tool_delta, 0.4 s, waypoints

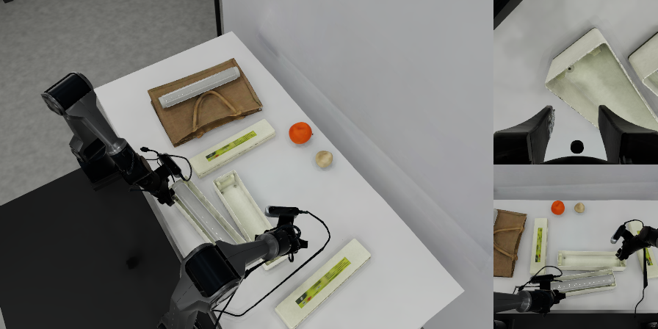R 93 1043 360, 1 95 30, -99 -2 12, 47. L -257 1068 531, 20 96 17, -63 -1 78, 40. Camera 1157, 0 86 51, 100 0 0

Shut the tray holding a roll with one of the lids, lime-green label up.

R552393493519502556499 L498499497500500499499
